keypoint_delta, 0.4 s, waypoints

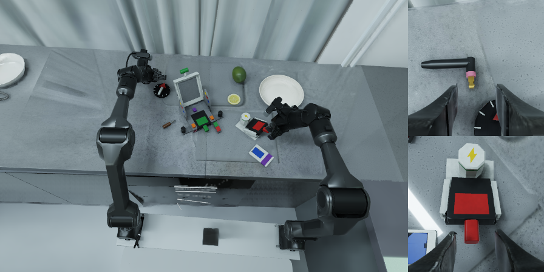R 262 774 458, -31 88 36, 64 -8 77, 33. L -211 792 725, 19 71 68, 97 -3 -24, 31. Camera 873, 1 88 47, 100 -1 0

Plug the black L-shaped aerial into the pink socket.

R499500499499501498505499505 L498506519488494512496490508
